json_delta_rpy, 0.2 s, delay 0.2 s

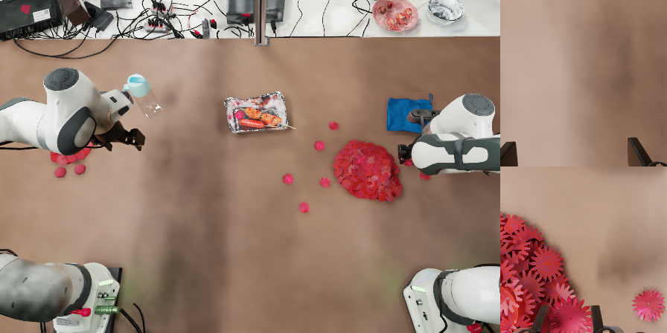R 409 -487 79, 1 2 -100, -7 -100 -2, 35. L 400 416 181, 0 0 -100, 1 -100 0, 87. Camera -2 4 1070, 36 3 -93, 2 -100 -2

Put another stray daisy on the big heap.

{"right": {"position": {"x": -10.5, "y": 33.0, "z": -6.6}, "grip": 0.00}, "left": {"grip": 1.00}}
